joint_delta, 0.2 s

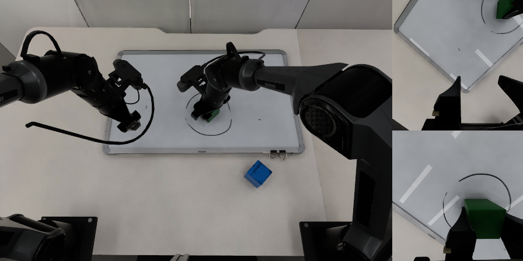R joints 34 126 -83 -2 43 -7, 350 -25 20, 7 9 -99, 72 -70 -1, 48. L joints -17 93 -50 -7 42 33, 287 191 111, 12 -12 -98, -70 -72 0, 80. Camera 16 7 645, 40 1 -92, 1 -100 0

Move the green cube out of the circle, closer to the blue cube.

R499449481498576498457 L500500500500500500501
